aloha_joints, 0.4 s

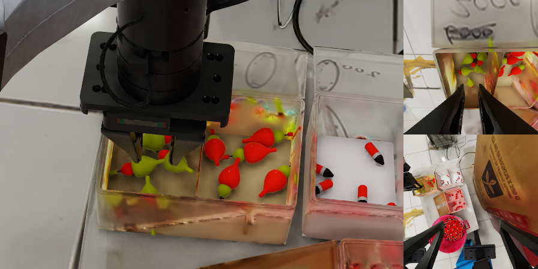R joints 15 78 98 -84 8 13, 279 -181 306, 45 -2 -89, -1 -100 1, 98. L joints -13 131 112 -71 0 -26, 432 128 60, 0 0 -100, 22 -98 0, 26. Camera 0 -3 703, 57 13 -81, 30 -95 6
[-0.234, 2.287, 1.958, -1.245, -0.002, -0.456, 0.26, 0.262, 1.367, 1.710, -1.462, 0.135, 0.235, 1.00]

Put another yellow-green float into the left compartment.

[-0.314, 2.055, 1.807, -1.206, -0.049, -0.414, 0.51, 0.262, 1.367, 1.710, -1.462, 0.135, 0.235, 1.00]
